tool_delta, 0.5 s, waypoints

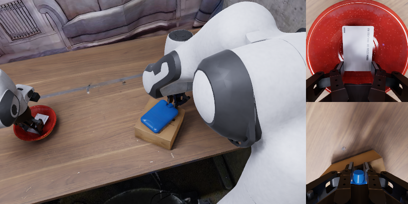R 80 777 557, 0 100 0, 72 0 -69, 20. L -479 850 474, 0 100 0, 97 0 -24, 50. Camera 889, 0 81 58, 100 0 0

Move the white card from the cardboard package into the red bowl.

R498501502499500500520 L499501500500500500514
